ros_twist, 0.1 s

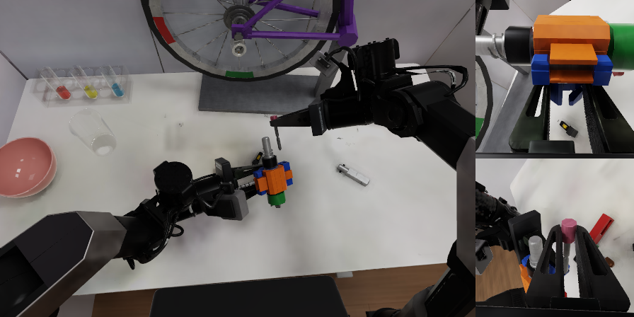R 370 -98 231, 12 91 -40, 62 -38 -68, 11. L 292 -66 161, 31 -94 -13, -76 -16 -63, 30. Camera 87 -3 696, 42 -3 -91, -7 -100 0

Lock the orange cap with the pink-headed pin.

right_twist: {linear: {x: -0.010, y: -0.004, z: -0.009}, angular: {x: 0.01, y: -0.03, z: 0.00}}
right_gripper: {position: 0.000}
left_twist: {linear: {x: 0.000, y: 0.000, z: 0.000}, angular: {x: 0.00, y: 0.00, z: 0.00}}
left_gripper: {position: 0.000}
